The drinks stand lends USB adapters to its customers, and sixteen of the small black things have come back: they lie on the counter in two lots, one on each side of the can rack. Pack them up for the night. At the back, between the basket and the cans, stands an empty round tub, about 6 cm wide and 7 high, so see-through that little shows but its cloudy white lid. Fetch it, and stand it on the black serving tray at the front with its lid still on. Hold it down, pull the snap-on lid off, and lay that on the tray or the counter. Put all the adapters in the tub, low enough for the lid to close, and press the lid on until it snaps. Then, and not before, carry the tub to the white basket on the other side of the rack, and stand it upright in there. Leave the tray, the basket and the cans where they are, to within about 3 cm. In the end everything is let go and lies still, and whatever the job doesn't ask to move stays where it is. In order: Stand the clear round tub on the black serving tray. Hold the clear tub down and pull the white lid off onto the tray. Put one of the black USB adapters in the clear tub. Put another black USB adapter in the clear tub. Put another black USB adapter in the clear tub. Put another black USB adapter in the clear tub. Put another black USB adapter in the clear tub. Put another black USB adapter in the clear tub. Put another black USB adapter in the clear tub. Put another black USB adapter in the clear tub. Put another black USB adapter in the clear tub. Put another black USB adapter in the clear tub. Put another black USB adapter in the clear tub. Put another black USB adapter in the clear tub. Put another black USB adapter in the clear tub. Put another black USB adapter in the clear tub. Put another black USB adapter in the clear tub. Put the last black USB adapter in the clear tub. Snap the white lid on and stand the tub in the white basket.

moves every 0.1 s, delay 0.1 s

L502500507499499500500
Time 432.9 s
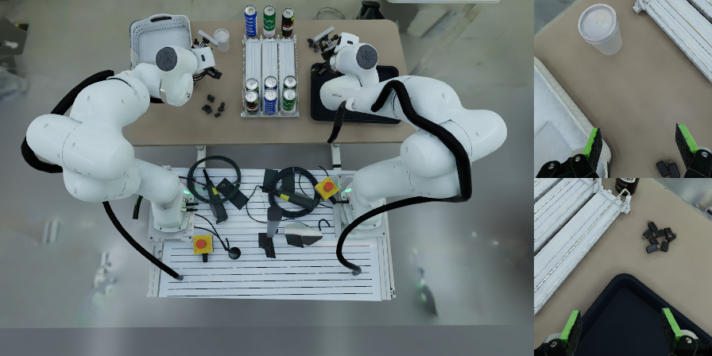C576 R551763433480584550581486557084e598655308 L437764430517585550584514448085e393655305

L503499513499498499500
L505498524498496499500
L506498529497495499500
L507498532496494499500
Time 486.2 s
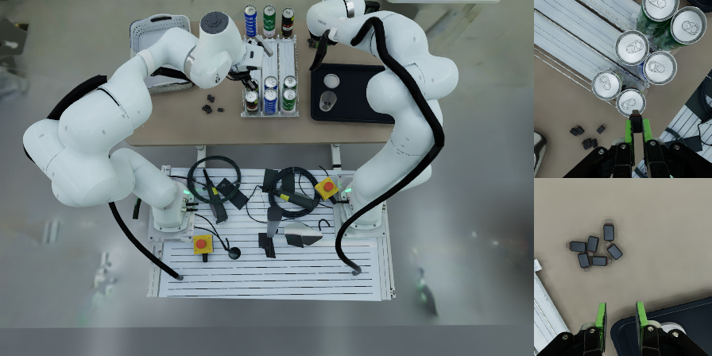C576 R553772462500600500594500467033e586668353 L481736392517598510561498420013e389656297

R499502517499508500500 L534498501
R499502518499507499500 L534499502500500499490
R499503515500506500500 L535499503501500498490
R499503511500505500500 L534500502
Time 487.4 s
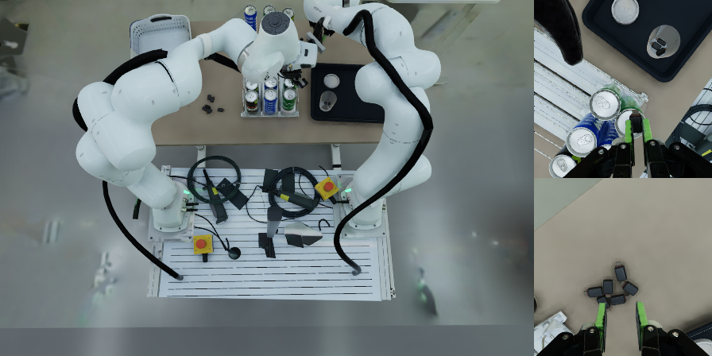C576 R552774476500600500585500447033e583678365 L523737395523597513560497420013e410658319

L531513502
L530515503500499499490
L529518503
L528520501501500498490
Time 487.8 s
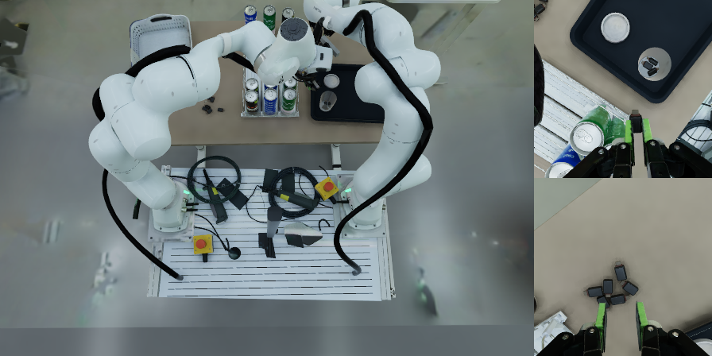C576 R552774476500600500585500447033e583678364 L536743397524596514560496420013e418661326

L526521502
L525522502501500498490
L515513502
L513511501
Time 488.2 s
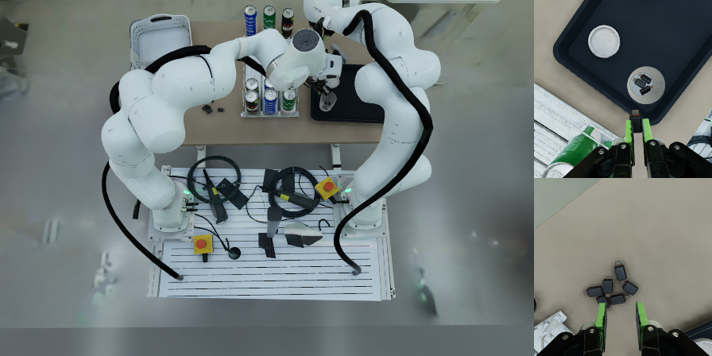C576 R552774476500600500585500447033e583678364 L546753397526595514560496420013e425666332

L511511501
L515516501500499499490
L510511501
L506506502
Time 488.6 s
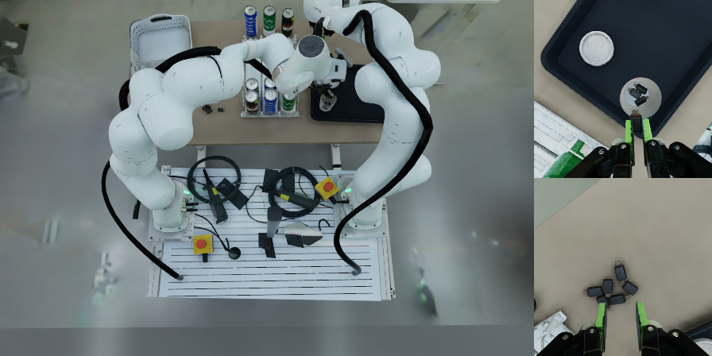C576 R552774476500600500585500447033e583678364 L551758398527595515560495420013e429669335

L505504500
L507508500
L507508501
L506505502501500499490
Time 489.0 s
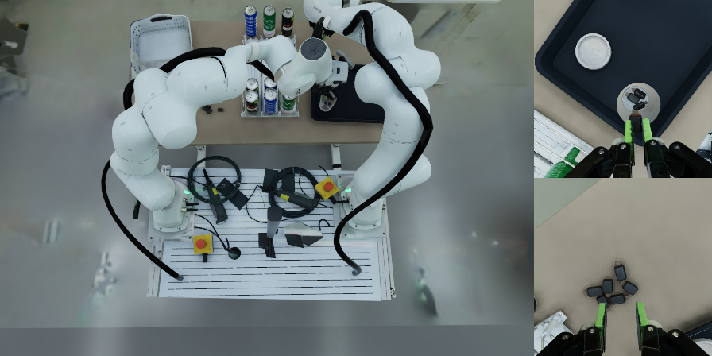C576 R552774476500600500585500447033e583678364 L553761398527595515560495420013e431670336

L506504501
L506505500
L505506500
L503503501
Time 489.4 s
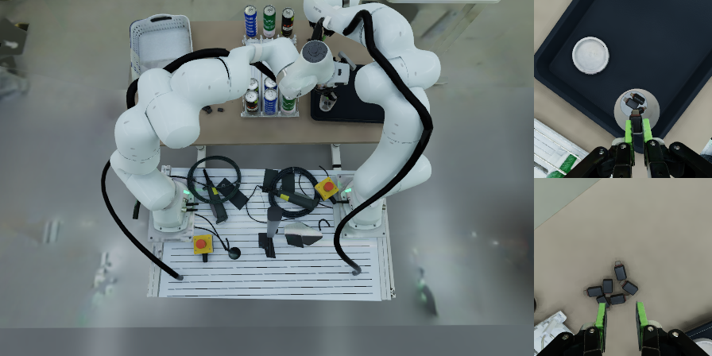C576 R552774476500600500585500447033e583678364 L555763398528595515560495420013e433672337

hold
hold
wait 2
L502508500
L504516499
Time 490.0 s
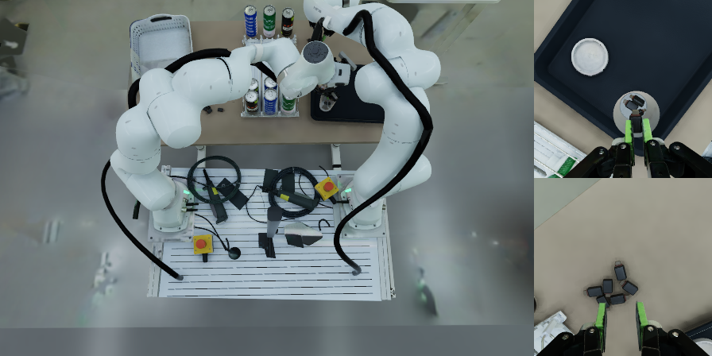C576 R552774476500600500585500447033e583678364 L556763398528595516560495420013e434673338

L507523501
L508522503
R504504506500502500500 L507517504
R508507511 L506515503
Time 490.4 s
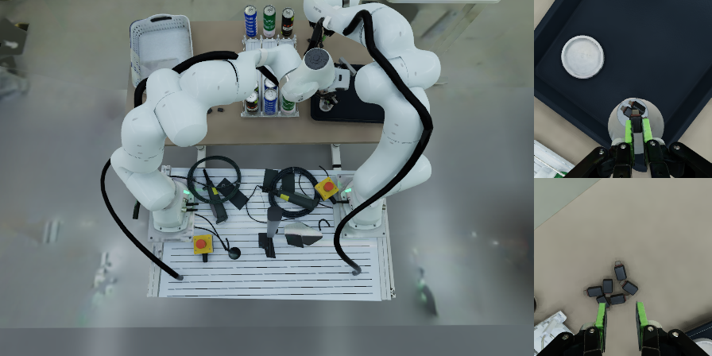C576 R553775476500600500584500446033e583678365 L558772399528595516560495420013e437676340

R512515519500504500500 L503509501500500500514
R513520522500504500500 L501503501500500500507
R508520515 L500498501500500500507
R501516507
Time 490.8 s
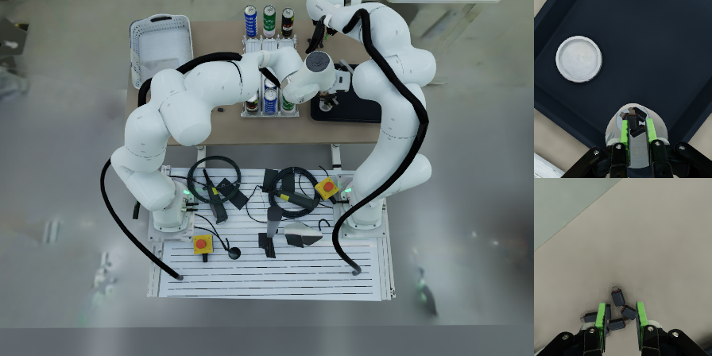C576 R557781482500600499582499442033e583683370 L559775399528595516560495420021e438677341

R497511501 L497492499
R499511501 L495484497
R501510502 L490473495
R500507502 L486469494
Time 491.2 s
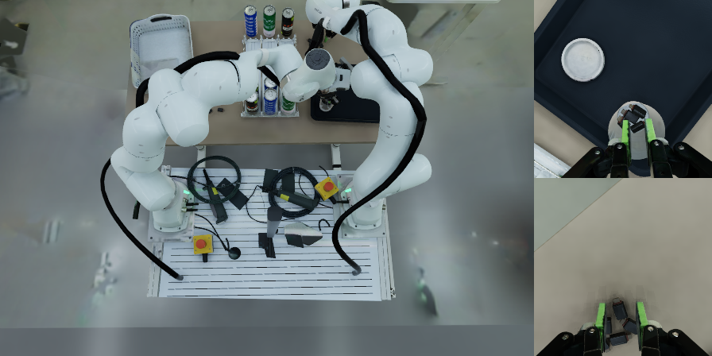C576 R557786483500600499582499442033e582685371 L558770399528595516560496420020e436675339

R499502501500500500467 L482470496500502500500
R499501501500500500467 L479473497500504501500
R500501501500500500470 L476476498499505501500
R500501501500501500479 L474476498499505501500
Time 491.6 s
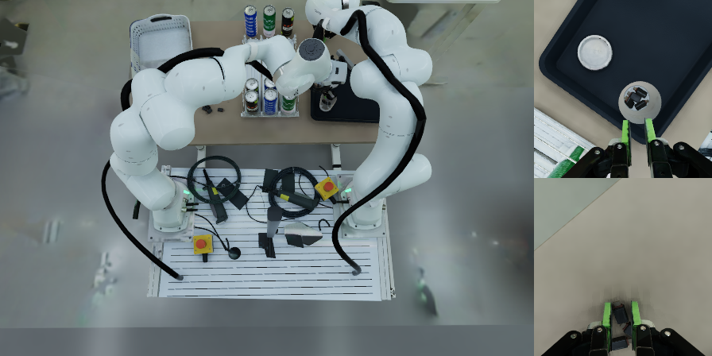C576 R557787483500600499582499442017e582685372 L551758398528595516557497418020e429669335

R500494501500501500487 L473477499499505501511
R500486501500500500487 L473478498499505501511
R500476494500500500487 L473480498499505501508
R500472486 L471481499500505501500
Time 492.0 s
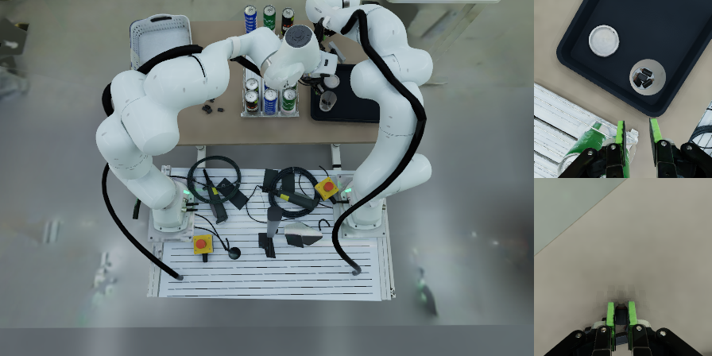C576 R557783483500600500581500442014e583684371 L540748398527595513552497414031e421663329

R500480475 L468484498500505501500
R499490469 L467486498499505501500
R500496467 L466490499499505501500
R500494468 L467492499499505500500
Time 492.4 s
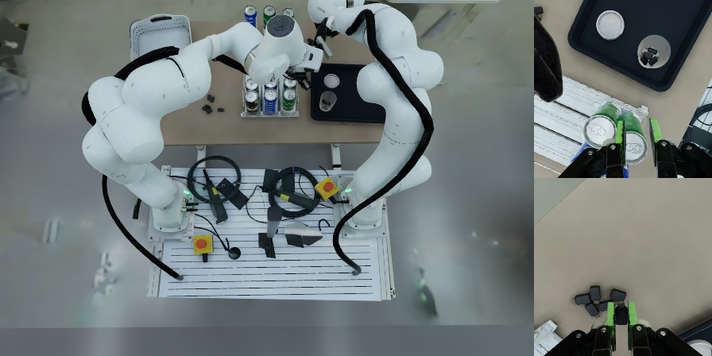C576 R557776473500600499581499442014e584676362 L527741397526596511545498411031e412659321

R500492468 L466495498500505500500
R500493467 L464496499500505501500
R500494468 L464498499500505501500
R500493468 L466499499499505501500
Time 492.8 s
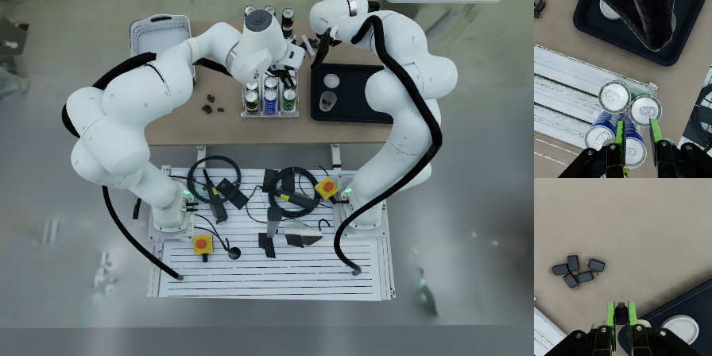C576 R557773460500600499581499442014e586667351 L512738397526596510539499408031e405656314

R500492468 L465501499499505500500
R499493467 L465501499500505500500
R499493467 L465500499500505500500
R499493468 L465500498500505501500
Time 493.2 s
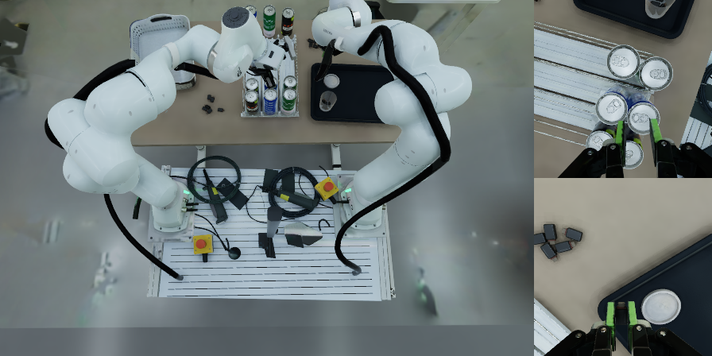C576 R557769446500600499581500442014e590661340 L498738396525596508532499405031e398655307

R500493468 L466500499499505501500
R500493468 L465501500500505501500
R500493468 L465503499500505501500
R499493468 L465505499500505501500
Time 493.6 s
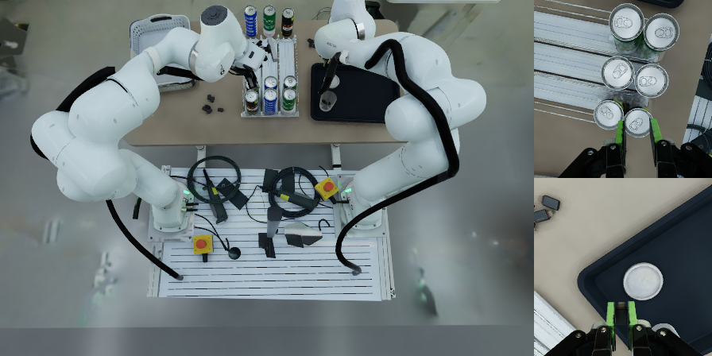C576 R557766433500600499581500442014e593658328 L483738396524597506526500403031e392655300

R499493468 L466508499500505501500
R499493468 L467510500500505500500
R500493468 L468514499500505501500
R500493467 L469516500500505501500
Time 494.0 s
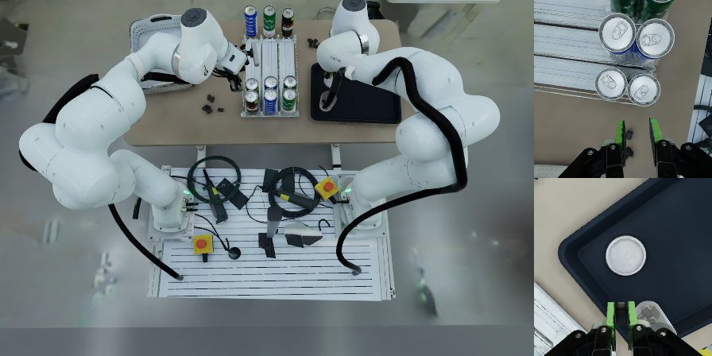C576 R557763420500600499581500442014e597656316 L469742395523597504519500402031e387656295

R500496472 L471520500500505501500
R500498478 L473521501500505500500
R500501483 L475524500501505501500
R499501483 L476525500501505501500
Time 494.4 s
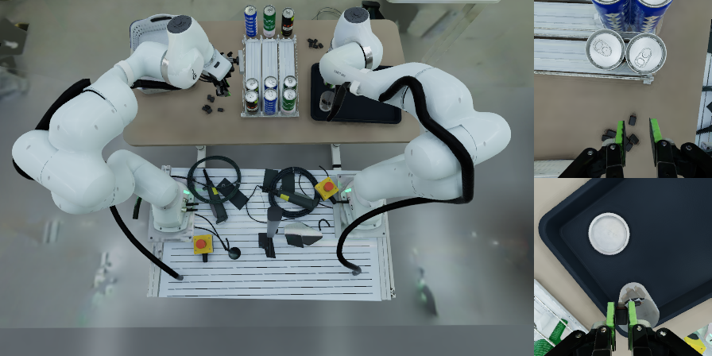C576 R558762410500600500581500442014e601656306 L457750395522598502511499401031e384657293

R499500485 L478527500500505501500
R500500488 L479528501500505500500
R500500494 L488517502
R499501495 L491515501501502500500
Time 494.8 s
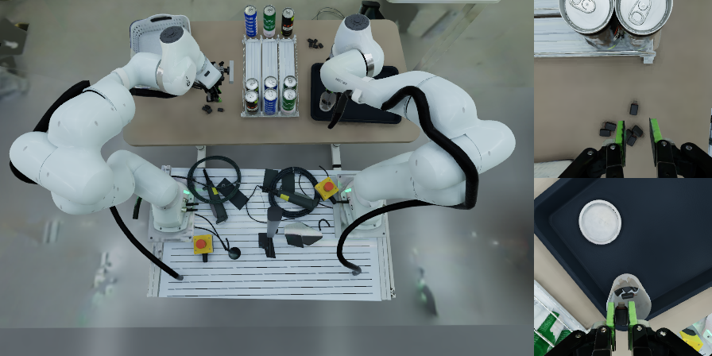C576 R558762404500600500581500442014e602656301 L448761395521598501505500400031e383657293

R499501494 L490515500500503501500
R500501492 L486519500500503501500
R500499495 L492511502
R499500497 L495507502501502500500
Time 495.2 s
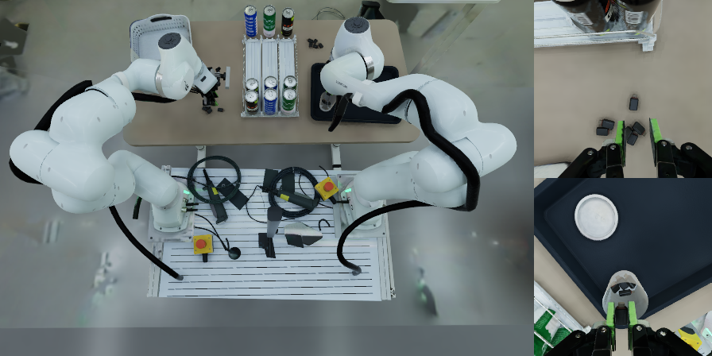C576 R558762402500600500581500442014e603656300 L444767395520598500501500400031e383656295

R499500497 L495508500
R500501496 L493510500
R500500496 L494508501500501500500
R500500497 L496506502
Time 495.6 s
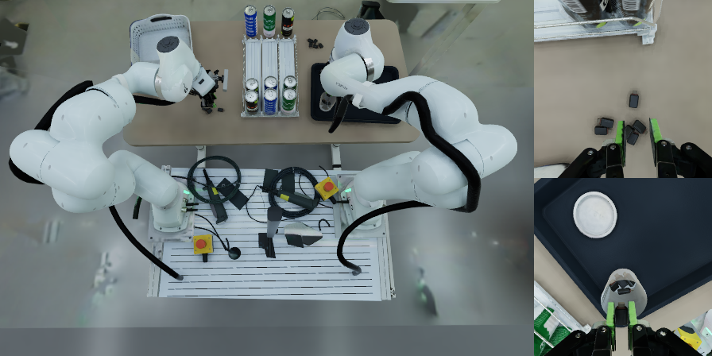C576 R557762401500600500581500442014e603656299 L442770394519598500500500400031e383656295

R499500497 L496507501500502501500
R500500497 L496507501
R500500497 L495507501
L497504501
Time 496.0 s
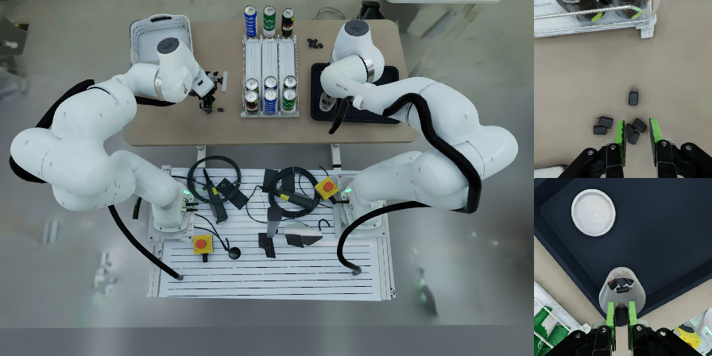C576 R557763400500600500581500442014e604657298 L440773395519598500498500400031e384656296

L499502500
hold
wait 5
R500507499 L505504500
R499514497 L510508500
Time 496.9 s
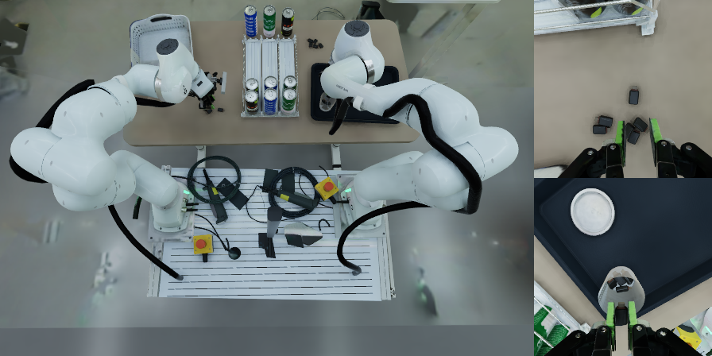C576 R558763400500600500581500442014e604657298 L440773395519598500498500400031e384656297

R499520498 L516517499
R498521501 L517522499
R499518502 L511521500
R499517502 L503516501
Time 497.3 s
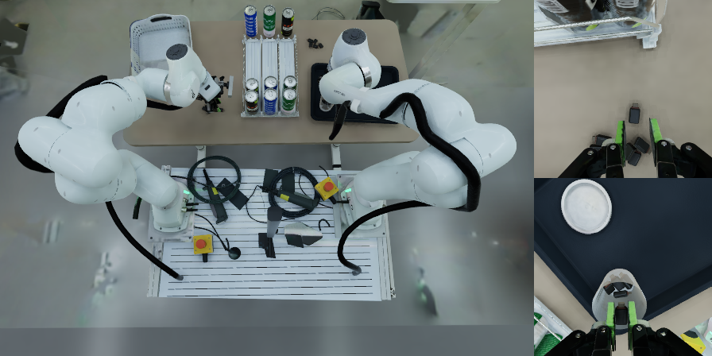C576 R557770399500600500581500442014e603656300 L445780394518598500497500400031e388655302

R500509501500500500514 L499511500
R500503502500500500506 L500510500
R500499502500500500506 L501508500
L500506501
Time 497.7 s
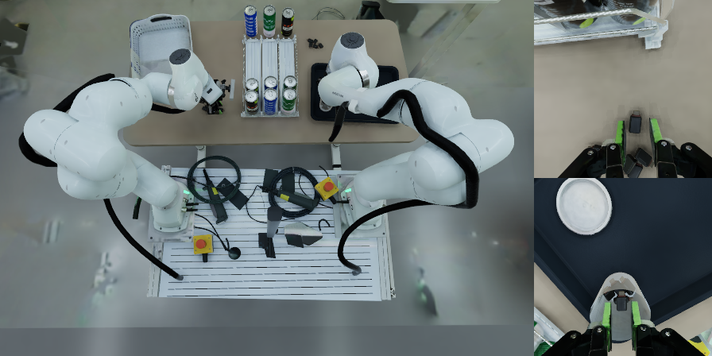C576 R557773399500600500581500442020e602656302 L446785394518598500498500400031e390655306

R500492500 L500503500500501499469
R500484501 L500501500500501499469
R500473503500499500500 L500501499500500500473
R500470505 L500501500500500500482
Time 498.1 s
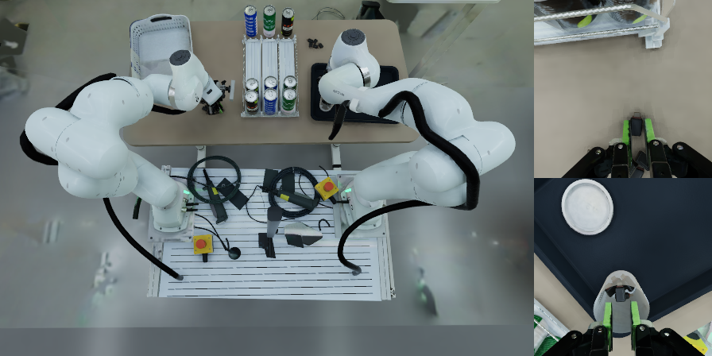C576 R557769400500600500581500442020e602656300 L446786395519598500497500400016e390655307

R500479514501491500500 L500493500500500500487
R501489522502484500500 L500484500500500500487
R501500529502483501500 L502472499500500500487
R500503532502482501500 L504467499
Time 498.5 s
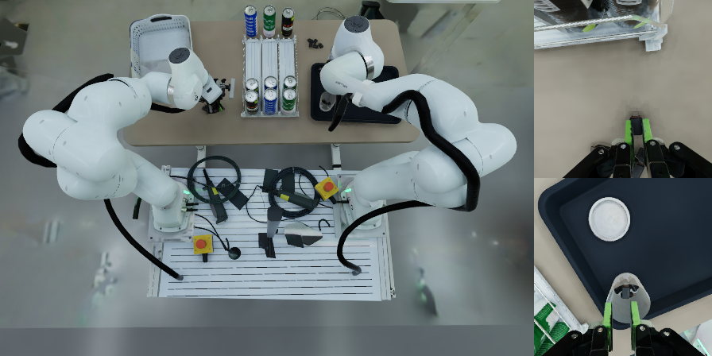C576 R557761406500600502589501455020e603656301 L446782395519598500497501400013e389655305

R499503532502482500508 L509468499
R500503531502482500508 L513470499
R500503531502482501505 L515471499501499500490
R500504532502482501500 L515470499
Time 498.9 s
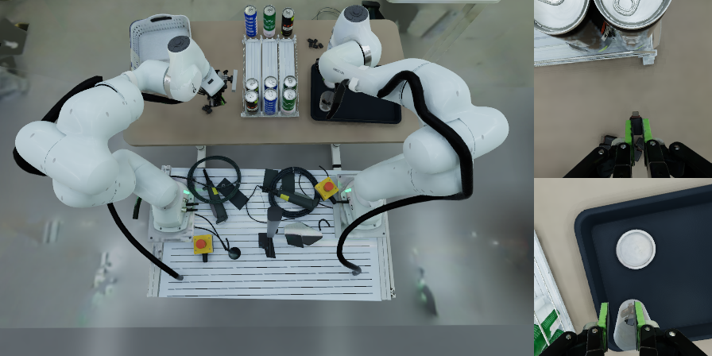C576 R556762418498600505598503481028e600655311 L451768395520598501497501400013e385656298

R499504531502482501500 L514470499
R498504531502482501500 L515470499500500500490
R500504531502482501500 L516470500501500500490
R500505531502482501500 L515471498
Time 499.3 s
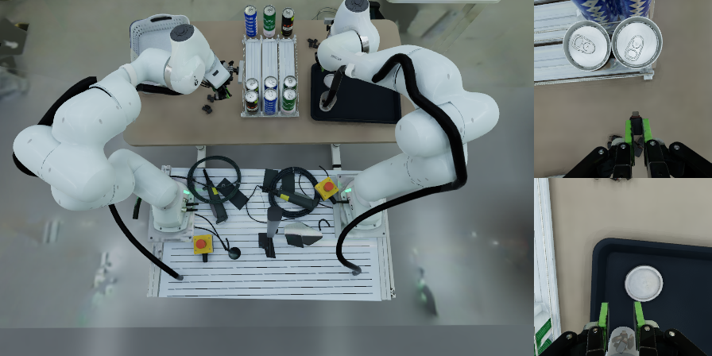C576 R556764431495600507600504508027e596656321 L458756395521598502497503400013e384656296

R499505531502482500500 L515471499501500500490
R499505531502482501500 L517472500
R499504531502483501500 L519474500501499499490
R500504531502483501500 L521476499
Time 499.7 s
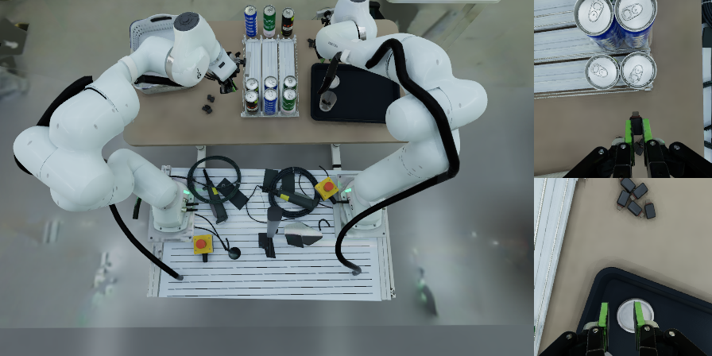C576 R555765443492599509594504535027e593658331 L465744395522598504497505400013e384656295

R500504531502482500500 L525479500
R499505531502482501500 L528481500500500500490
R500505532502482501500 L530484501
R500505531502482501500 L530487499501500499490
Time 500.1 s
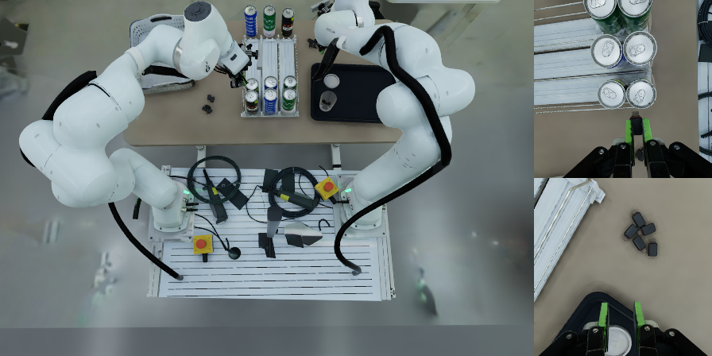C576 R554767455489599509581503558027e589662340 L476735396522597506498506400013e387656297

R499505531502482501500 L532490499
R499505530502482501500 L533493500501499500490
R500504525501485500500 L534497501501499500490
R500502520500489500500 L533498502
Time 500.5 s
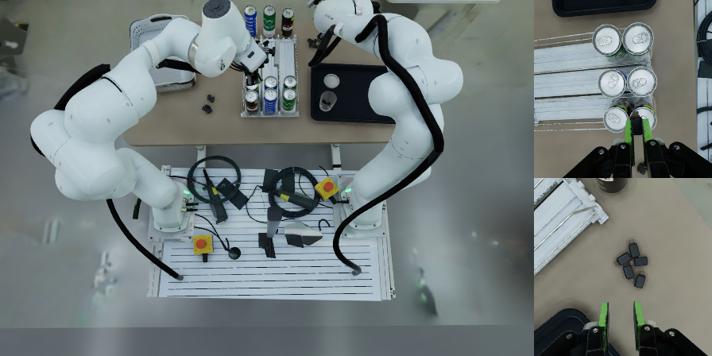C576 R554769467486599509563502578027e587666350 L489731396523597507498508400013e392655302

R499501516501490501500 L533500501501500499490
R500502516501491501500 L533500501
R501504513501492500500 L533502501501500500490
R499503512500494500500 L533503501502499500490
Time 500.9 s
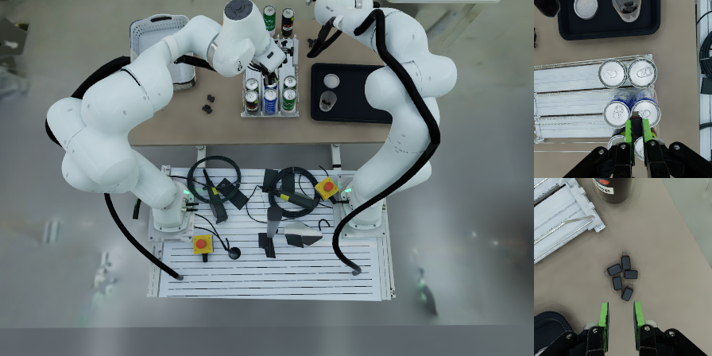C576 R554770474484598509551501586027e587670355 L503731396525597508498509400013e399655309

R499502510500494500500 L533505502
R501501511500494500500 L533508501
R501502511501494501500 L532510502501500500490
R500502510501494501500 L532511502
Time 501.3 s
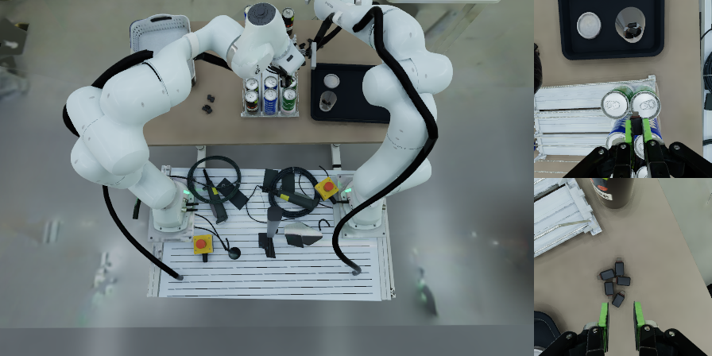C576 R553770478483598508544500590027e586672359 L517734396525596510498511401013e406656316

R500502506500497500500 L530514500501500499490
R500501503 L529515501501499499490
L528518502502499499490
L528519501
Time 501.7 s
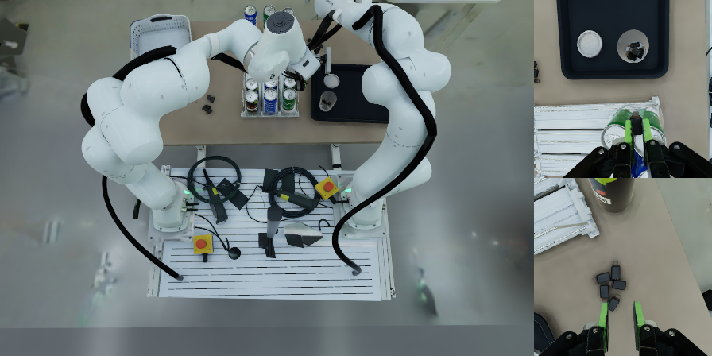C576 R553771479482598507540500592027e586674361 L529740397526596511499512401013e414659323

L527520501
L525521502501500500490
L525521502502500499490
L526522501
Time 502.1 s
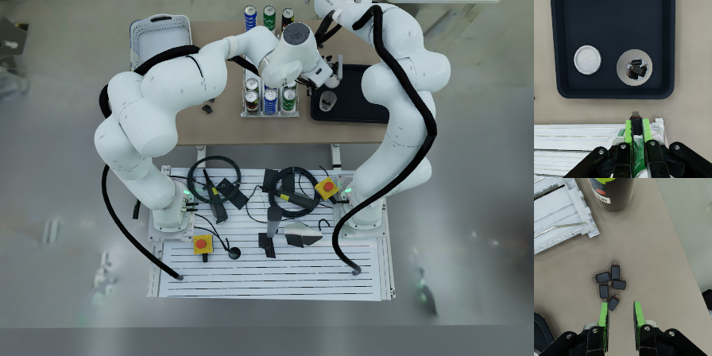C576 R553771479483598507540500592027e586674361 L540749397527595513499514401013e421663329

L515512501
L513510502
L512509502501499500490
L516515501
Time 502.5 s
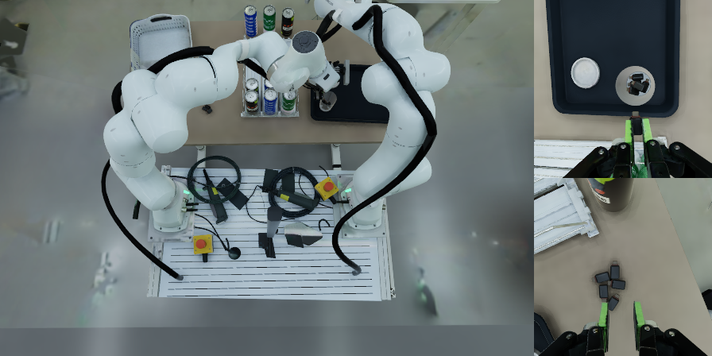C576 R553771480483598507540500592027e586674361 L547755397527595514499515401013e427667333

L511511502
L506505502501500499490
L505503501
L507507500
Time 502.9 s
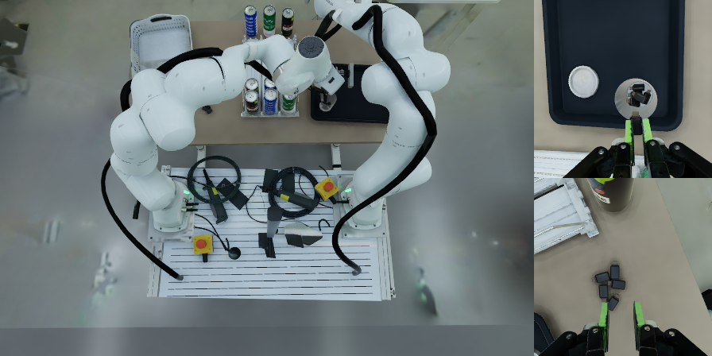C576 R553771480483598507540500592027e586674361 L552759398528595515499515401013e430669335

L507507501
L506504503
L505504501
L505505501
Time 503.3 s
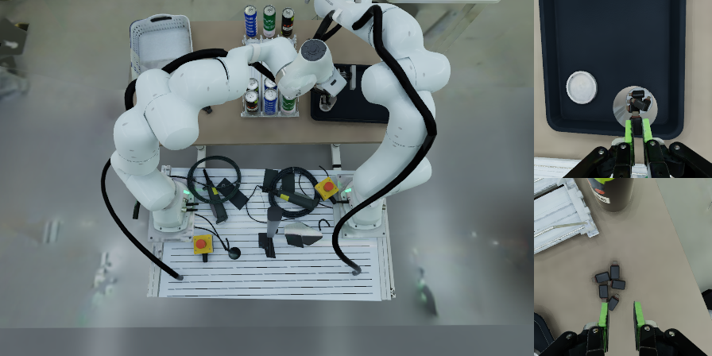C576 R553771480483598507540500592027e586674361 L554761398528595515499516401013e432671336

L505505501
L503502502
hold
hold
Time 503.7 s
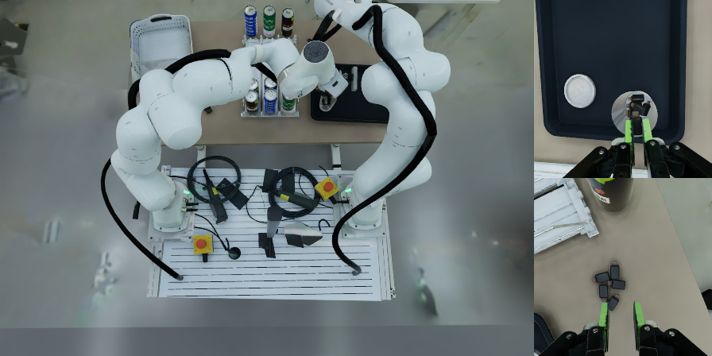C576 R553771480483598507540500592027e586674361 L556763398528595515499516401013e434672337

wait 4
L503507501
L506514501
L509520502
L509520504
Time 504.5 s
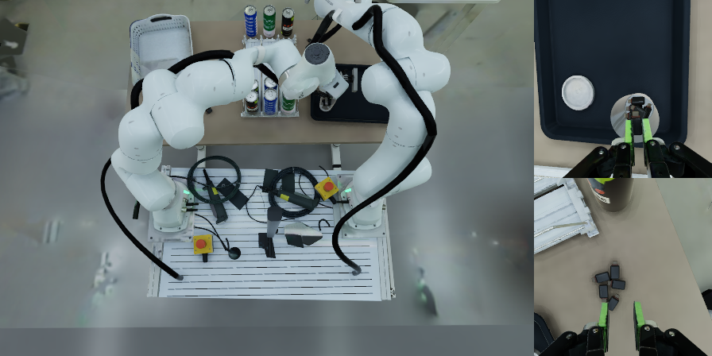C576 R553771480483598507540500592027e586674361 L557767398528595515499516401013e435674338

L506516504
L505514503
L503508501501500500514
L501502501501500500507
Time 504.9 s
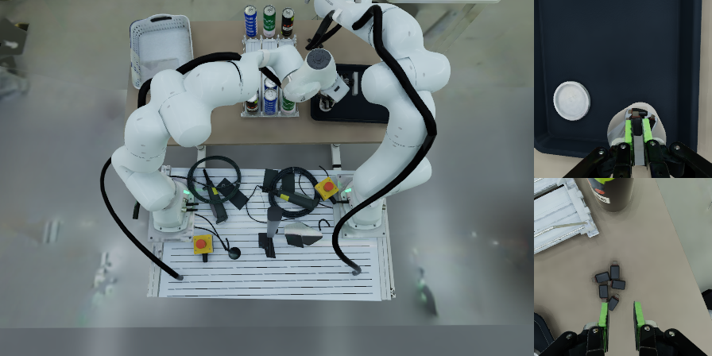C576 R553771480483598507540500592027e586674361 L560774399528595515499516401013e439677340

L500498500501499500507
hold
L497492498
L494484497
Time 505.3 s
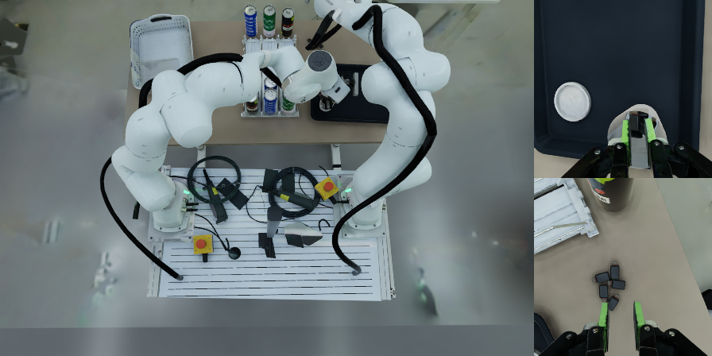C576 R553771480483598507540500592027e586674361 L560774399528595516500517401020e439677339

L489473496
L485469494
L481471495498495499500
L478475496497488499500
